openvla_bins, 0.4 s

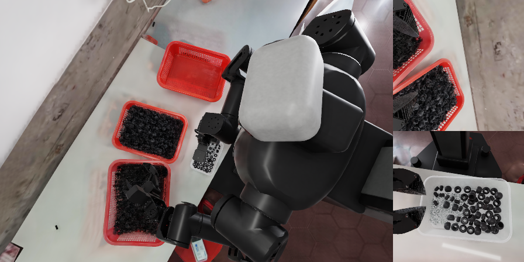R 82 51 1049, 18 24 96, -93 -29 24, 19. L -264 166 891, -57 -51 65, 72 -68 9, 92. Camera 1123, 0 -12 -99

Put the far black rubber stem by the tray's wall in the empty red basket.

128 136 160 136 120 134 53 128 128 128 128 128 128 255
